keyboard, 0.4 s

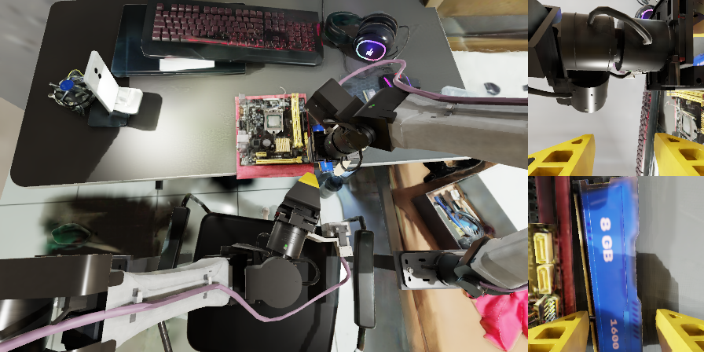R 156 539 222, -3 98 21, 99 1 10, 45. L 80 413 110, 36 0 93, 1 100 0, 39. Camera 552, 0 96 28, 100 0 0

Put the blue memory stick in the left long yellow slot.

R> d1 r1 x19 L> z2
